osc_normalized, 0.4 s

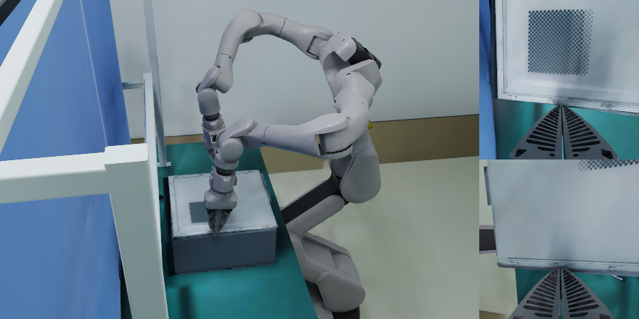R 419 -16 183, -15 -5 -99, 99 6 -15, 0. L 470 333 182, 15 3 -99, -98 -11 -16, 0. Camera 511 1573 1314, -8 -82 -56, -100 10 0

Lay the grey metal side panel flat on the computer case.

[0.002, 0.012, -0.021, 0.004, -0.007, 0.003, 1.00, -0.016, -0.017, -0.033, -0.005, 0.000, -0.011, 1.00]
